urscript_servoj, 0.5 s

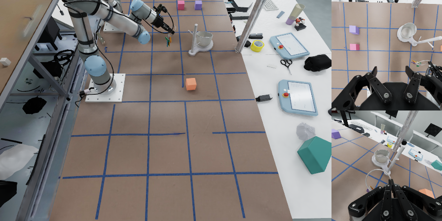R joints 120 -81 130 -185 -108 -7, 477 -39 207, 74 7 -67, 35 -89 30, 4. L joints -88 -86 -88 -87 89 0, 506 257 391, 12 -1 -99, 4 -100 2, 88. Camera 424 -1117 998, 0 49 -87, 100 -1 -1
servoj([2.0981, -1.4211, 2.2624, -3.2215, -1.8857, -0.1177]) # right
rq_move(242) # right
servoj([-1.5342, -1.5071, -1.5430, -1.5270, 1.5541, -0.0057]) # left
rq_move(0) # left

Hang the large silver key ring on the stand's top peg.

servoj([1.9816, -1.2809, 2.2377, -3.6015, -1.8540, -0.4553]) # right
rq_move(254) # right
